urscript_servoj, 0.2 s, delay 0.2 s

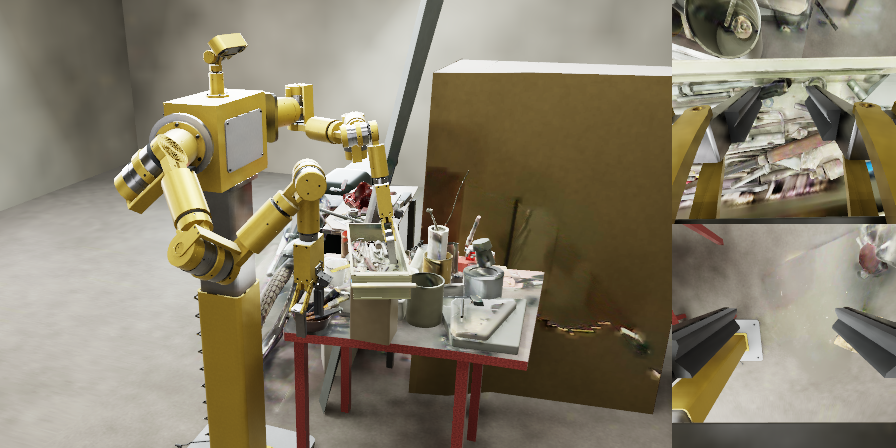R joints -48 41 87 -99 57 135 28, 431 -464 247, 0 1 -100, -1 -100 -1, 91. L joints -3 109 4 -34 -86 82 -89, 502 2 249, 20 -8 -98, 33 -93 14, 47. Camera 934 -1679 985, -32 88 -34, 94 34 0
servoj([-0.8365, 0.7107, 1.5178, -1.7310, 0.9920, 2.3620, 0.4866]) # right
rq_move(0) # right
servoj([-0.0486, 1.8970, 0.0750, -0.5958, -1.5065, 1.4373, -1.5520]) # left
rq_move(123) # left

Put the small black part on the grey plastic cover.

servoj([-0.0487, 1.8857, 0.0751, -0.6117, -1.5052, 1.4382, -1.5646]) # left
rq_move(126) # left
